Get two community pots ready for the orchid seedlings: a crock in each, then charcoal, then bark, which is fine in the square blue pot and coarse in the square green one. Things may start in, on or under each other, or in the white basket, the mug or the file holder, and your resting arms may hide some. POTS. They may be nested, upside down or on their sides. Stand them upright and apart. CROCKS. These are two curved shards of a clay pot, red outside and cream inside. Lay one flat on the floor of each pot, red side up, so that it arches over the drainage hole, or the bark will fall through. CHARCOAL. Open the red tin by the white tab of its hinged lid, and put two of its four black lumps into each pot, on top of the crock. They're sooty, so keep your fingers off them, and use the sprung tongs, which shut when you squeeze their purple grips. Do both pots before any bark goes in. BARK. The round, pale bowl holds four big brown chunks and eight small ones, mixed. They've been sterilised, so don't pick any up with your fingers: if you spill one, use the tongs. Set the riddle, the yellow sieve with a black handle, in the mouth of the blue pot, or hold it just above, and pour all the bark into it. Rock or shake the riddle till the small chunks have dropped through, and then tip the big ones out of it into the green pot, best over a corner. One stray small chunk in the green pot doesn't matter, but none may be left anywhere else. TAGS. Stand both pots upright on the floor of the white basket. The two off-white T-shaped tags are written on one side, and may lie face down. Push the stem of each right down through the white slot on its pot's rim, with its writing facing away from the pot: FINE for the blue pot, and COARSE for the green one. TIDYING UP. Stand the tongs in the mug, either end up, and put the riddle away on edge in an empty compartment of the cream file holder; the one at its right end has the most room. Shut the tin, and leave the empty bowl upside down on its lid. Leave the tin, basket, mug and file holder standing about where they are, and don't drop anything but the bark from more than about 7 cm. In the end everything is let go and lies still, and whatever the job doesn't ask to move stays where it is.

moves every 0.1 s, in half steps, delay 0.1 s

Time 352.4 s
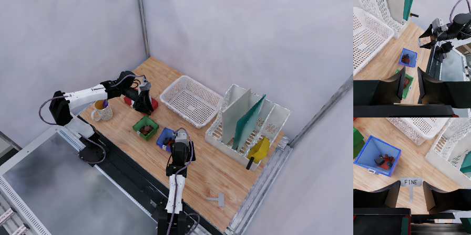C557 R509777382519554582597476493065 L469748422585534461474462411030

R470456516527494472490 L542520474482528520500
R475454517525498473490 L535514466481528518506
R469452519525498473490 L535508462480528516506
R464454518524498474490 L537504463480528513505
R461456517520496477490 L538518453478528517500
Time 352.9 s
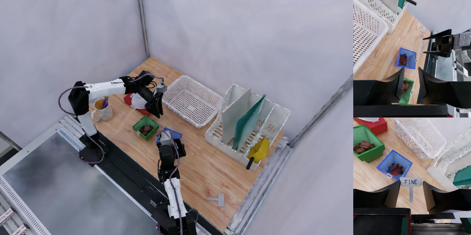C557 R495769385513538592593463502065 L480756421574541447470449419036

R476460514518504480490 L531520445478526517500
R482464512515506483490 L529512444480524516500
R482462512515506487490 L525504447482522512500
R495462511513506491490 L512492461486516507500
R507462510513508494490 L507488464488512501500
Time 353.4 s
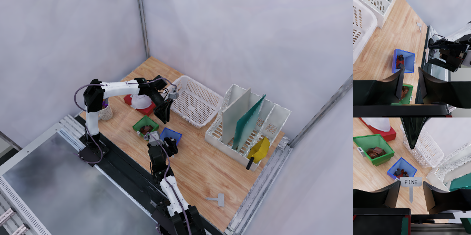C557 R487766387511532594589454505065 L488764416563545436469439427036

R513464508512510497490 L506486462489510498500
R510464508512508499490 L509486460491510497500
R510468508512508499490 L511490459491510497500
R509470506509506499490 L511494463491508497500
R508472504509506499490 L509500467492506498500
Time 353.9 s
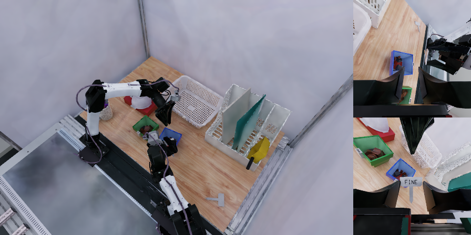C557 R487765388513530595588452503065 L489764413561544434468438429036

R505482504506504498490 L509504467492506498500
R503490501 L506504469491506501500
L504502473491506501500
L500500478494504502500
L499502481494504502500
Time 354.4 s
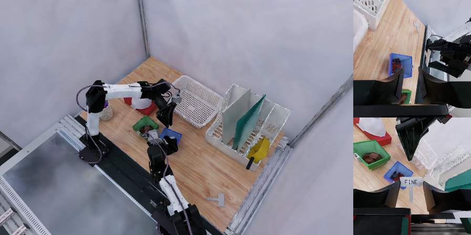C557 R488762388516526595587451499065 L491764410561543433467438429036

L497502481494506502500
L497502481494506502500
L498500482494506502500
L497500488494504502500
L497500492494502502500
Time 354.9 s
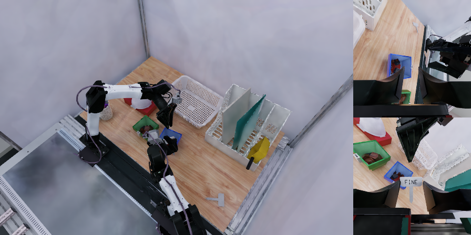C557 R488762388515526595587451499065 L491764409560543432466437430036

L497500495
hold
hold
hold
hold
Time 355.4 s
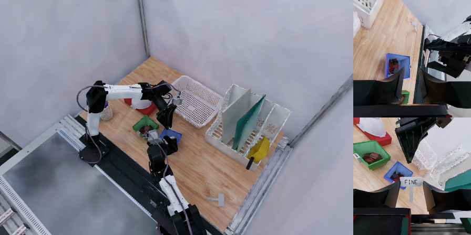C557 R488762388515526595587451499065 L491765408559541431466435432036

hold
L499492491
L494486480499500498500
L491482470498500497500
L489470466497500495500
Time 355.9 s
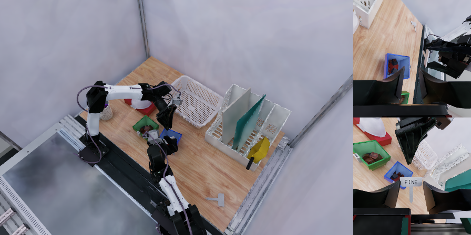C557 R488762388515526595587451499065 L490766406558541430467434433036

L491454465499500491500
L493442468500500486500
L495446467500500486500
L495454465499498488500
L501464463500498490500
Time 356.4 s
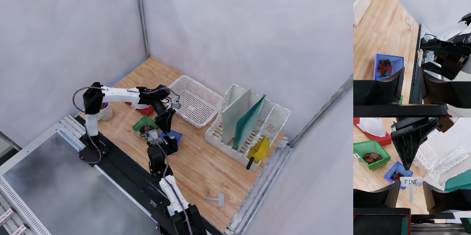C557 R488762388515526595587451499065 L488764399558539428466432436036

L506470462500498490500
L514474467503496491500
L519480475505494489500
L518480488506494491500
L518484495508492490500
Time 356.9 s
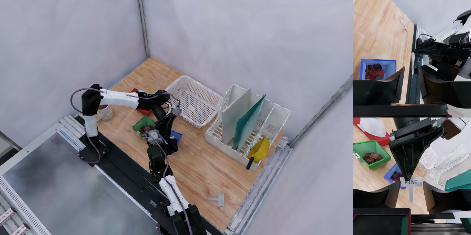C557 R488762388515526595587451499065 L489763391556536425464429439036

L519488499509492492500
L519492497507492493500
L518494498508492494500
L518498498508492494500
L518502498508490497500
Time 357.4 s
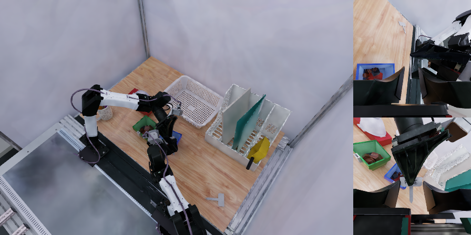C557 R488762388515526595587451499065 L490762388557534425462430439036

L519504497508490497500
L517504500508492497500
L516500506508492497500
L514502510508492497500
L513502513508490497500
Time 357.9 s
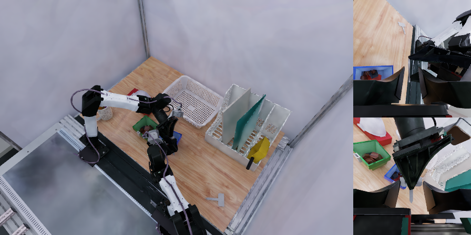C557 R488762388515526595587451499065 L491762386557534425461431439036

L513502513508492497500
L512502511508492497500
L511502509506492498500
L507500507503494498500
L505498504
hold
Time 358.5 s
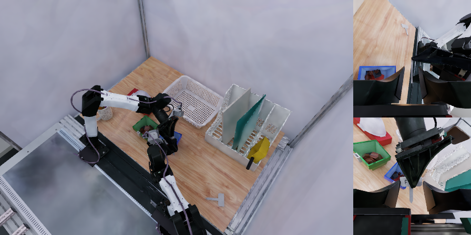C557 R488762388515526595587451499065 L493763387560536428463433436036

hold
L497496499
L496498498
L497496499
L497496499
L499494498
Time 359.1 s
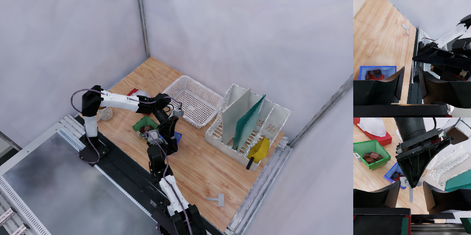C557 R488762388515526595587451499065 L493763388560536429464433435036

L499494498
L499494498
L498494497
L497492495
L498492497502502499464
L498492497502502499464
L498492497502502499478
L498494501
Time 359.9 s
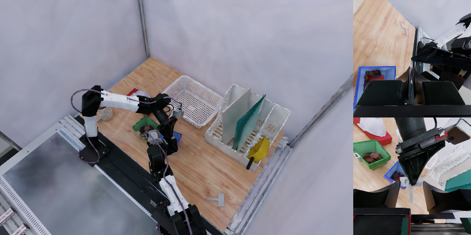C557 R488762388515526595587451500065 L493763387560535428463433436003

L498494501
L498494501
R501500502500500500519 L500494500
R501500502500500500519 L500494500
R503500501500500500519 L500494500
L503494501
